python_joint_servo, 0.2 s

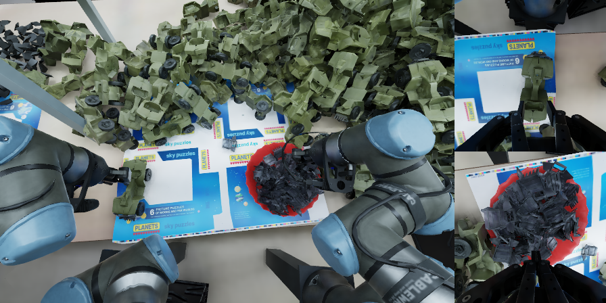R joints -57 -76 -139 -43 92 215, 377 -205 120, 13 16 -98, 2 99 17, 2. L joints -57 -55 -142 -71 88 206, 276 316 139, 2 0 -100, -12 99 0, 42. Camera 188 2 683, 34 2 -94, 7 -100 0
right.servo_j([-0.996, -1.322, -2.423, -0.756, 1.608, 3.757])
right.gripper.move(0.002)
left.servo_j([-1.001, -0.960, -2.476, -1.243, 1.540, 3.589])
left.gripper.move(0.042)

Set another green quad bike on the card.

right.servo_j([-0.935, -1.231, -2.362, -0.895, 1.562, 3.739])
right.gripper.move(0.000)
left.servo_j([-1.084, -1.045, -2.414, -1.170, 1.524, 3.102])
